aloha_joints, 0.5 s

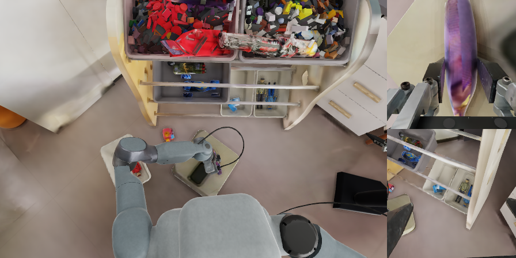R joints -152 34 138 90 54 -31 -78, 295 -578 689, 72 37 -59, 47 -88 1, 101. L joints 4 -78 86 -77 24 -4 39, 304 -100 74, -8 -31 -95, -17 94 -29, 34. Camera 102 48 1452, 29 -3 -96, -9 -100 0
[0.072, -1.356, 1.499, -1.347, 0.416, -0.072, 0.677, 0.34, -2.650, 0.600, 2.409, 1.571, 0.937, -0.535, -1.368, 1.00]

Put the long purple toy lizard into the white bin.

[-0.016, -1.302, 1.461, -1.510, 0.364, -0.023, 0.770, 0.00, -2.650, 0.600, 2.409, 1.571, 0.937, -0.535, -1.368, 1.00]
